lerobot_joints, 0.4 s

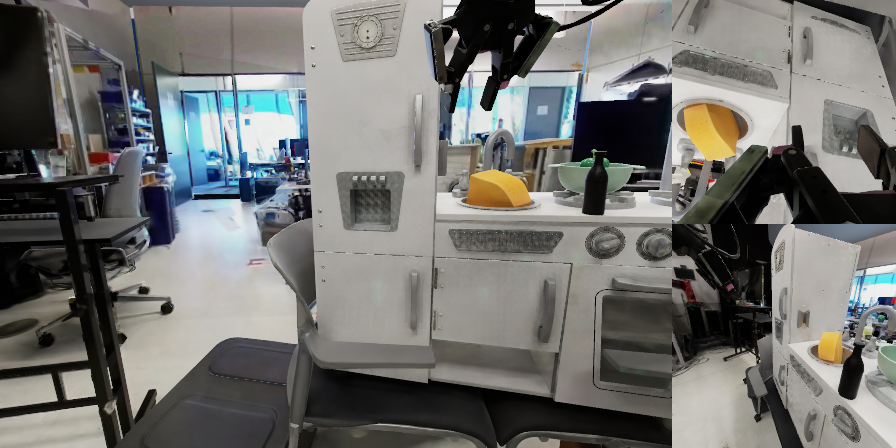R joints -8 -4 19 -135 -39 156 56, 596 96 181, 52 -16 -84, 24 97 -4, 45. Camera 230 390 130, 93 -29 -23, -30 -95 -4
{"j1.pos": -8.0, "j2.pos": -4.3, "j3.pos": 18.8, "j4.pos": -134.6, "j5.pos": -39.3, "j6.pos": 155.9, "j7.pos": 56.5, "grip.pos": 51}

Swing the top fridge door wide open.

{"j1.pos": -7.3, "j2.pos": 10.2, "j3.pos": 19.2, "j4.pos": -118.7, "j5.pos": -71.0, "j6.pos": 150.9, "j7.pos": 90.7, "grip.pos": 52}
